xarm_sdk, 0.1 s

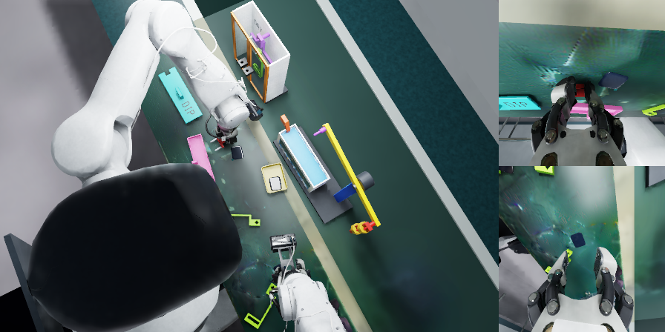R 270 -162 107, 9 24 -97, 95 -32 0, 50. L 292 307 13, -9 -1 -100, 6 -100 0, 15. Camera 187 -75 1213, 10 21 -97, 90 -45 0
right.set_servo_cartesian([269.6, -161.7, 106.7, 179.8, -14.8, 71.3])
right.set_gripper_position(351)
left.set_servo_cartesian([292.1, 306.8, 13.5, 179.9, 5.4, 3.7])
left.set_gripper_position(109)

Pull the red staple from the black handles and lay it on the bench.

right.set_servo_cartesian([269.4, -161.7, 106.7, 179.8, -14.8, 71.3])
right.set_gripper_position(347)
left.set_servo_cartesian([292.4, 307.1, 13.5, 180.0, 5.4, 3.6])
left.set_gripper_position(0)
